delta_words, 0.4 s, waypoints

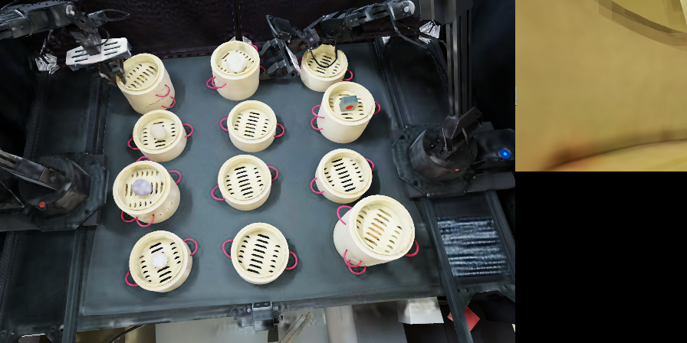R -5 748 619, -84 50 -22, 26 1 -97, 41. L -380 687 535, 12 99 0, -98 12 -17, 13. Camera 778, -2 93 37, 100 2 0

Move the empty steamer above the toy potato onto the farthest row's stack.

R right 0 tipaway 0 close 41 L up 10 away 1 tipaway 0 close 13
